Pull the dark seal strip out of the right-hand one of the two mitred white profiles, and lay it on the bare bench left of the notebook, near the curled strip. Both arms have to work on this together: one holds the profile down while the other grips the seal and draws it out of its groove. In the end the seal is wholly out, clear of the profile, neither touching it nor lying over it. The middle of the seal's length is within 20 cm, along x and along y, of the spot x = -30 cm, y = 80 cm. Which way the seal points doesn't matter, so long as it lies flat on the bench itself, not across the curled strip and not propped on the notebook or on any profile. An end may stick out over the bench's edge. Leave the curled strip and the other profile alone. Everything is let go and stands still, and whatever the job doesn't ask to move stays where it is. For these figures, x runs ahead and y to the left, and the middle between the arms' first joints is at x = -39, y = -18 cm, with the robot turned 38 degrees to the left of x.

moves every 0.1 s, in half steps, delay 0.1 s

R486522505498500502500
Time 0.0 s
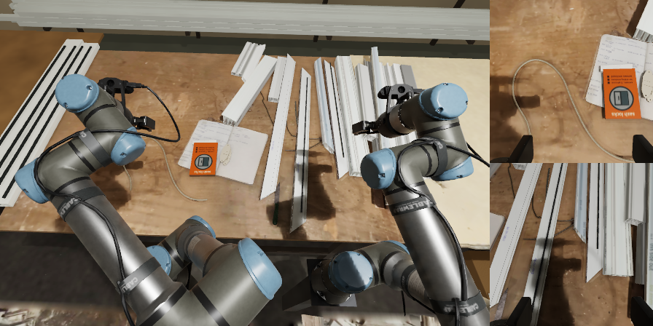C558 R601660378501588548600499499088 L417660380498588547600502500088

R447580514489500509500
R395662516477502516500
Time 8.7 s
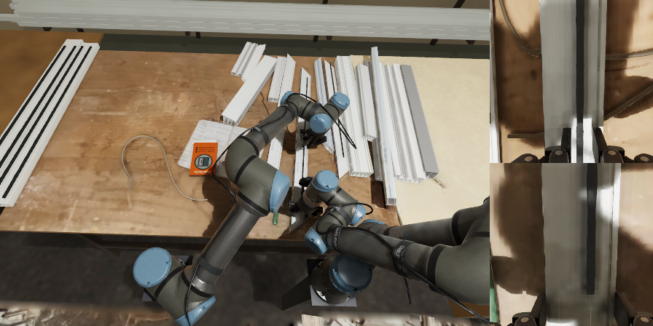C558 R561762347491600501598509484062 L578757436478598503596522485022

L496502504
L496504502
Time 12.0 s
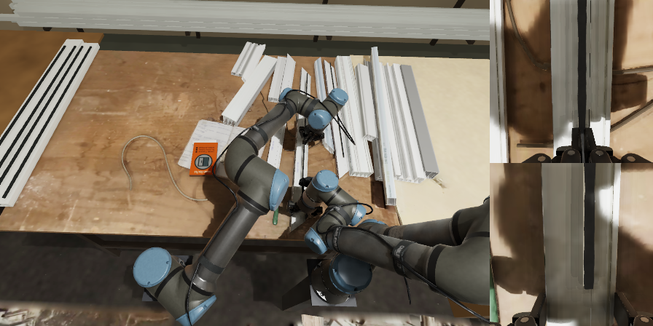C558 R561762347491600501598509484062 L575751442479598503596522485006

L430422533500500494494
L415420520499500492494
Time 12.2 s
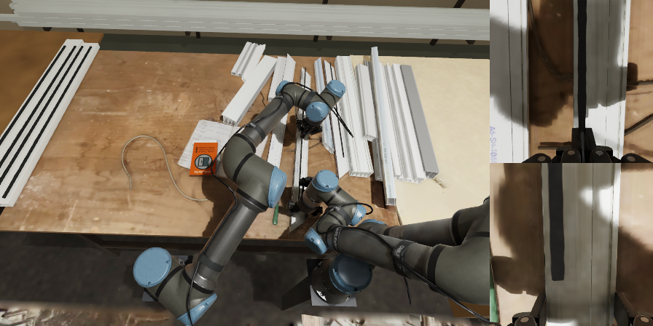C558 R561762347491600501598509484062 L569745445479598503597521485006

L415416518499500490494
L413418515499500490494
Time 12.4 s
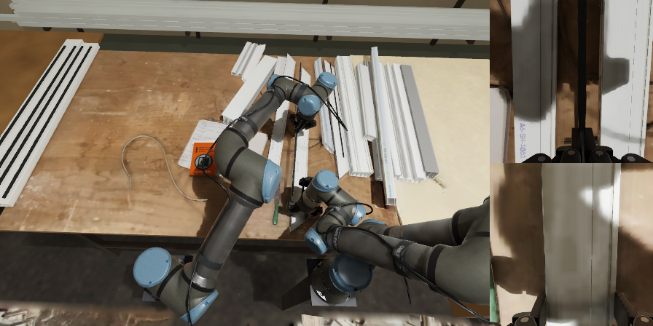C558 R561762347491600501598509484062 L562738447482598503597518485006

L411418515499500490494
L413418515499500490494
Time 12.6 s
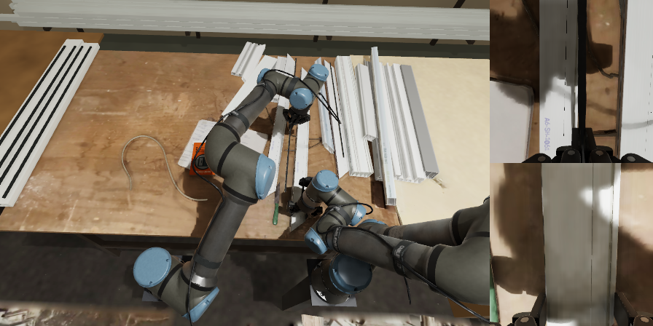C558 R561762347491600501598509484062 L553731448485599502598515485006

L413418513499500492494
L413418515499500490494
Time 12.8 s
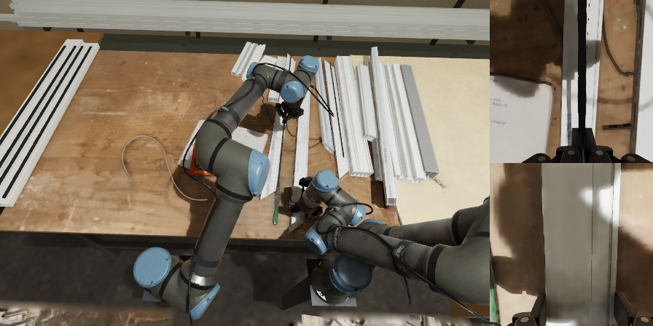C558 R561762347491600501598509484062 L545724450488599502598512485006

L411418513499500492494
L421426512499500492494
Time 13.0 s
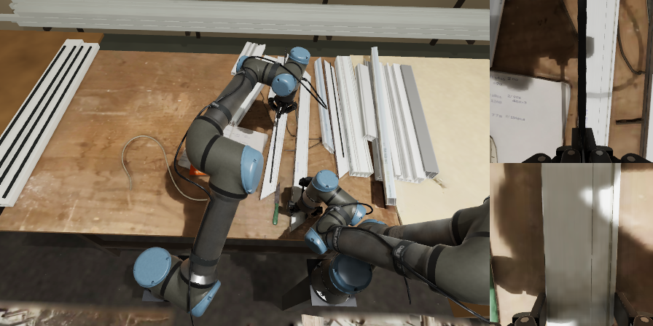C558 R561762347491600501598509484062 L537716451491600501598509485006

L430436509500500494494
L450452506500502494494
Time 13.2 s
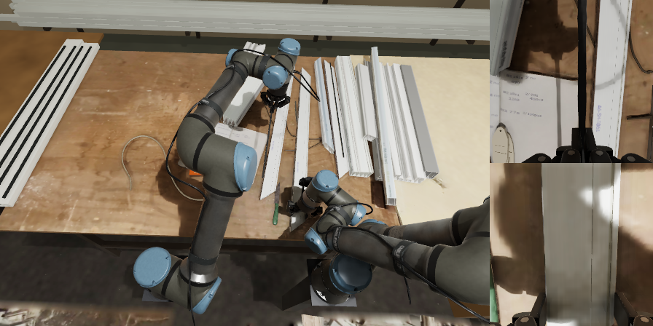C558 R561762347491600501598509484062 L531710452493600501599508485006

L462462505
L482480501
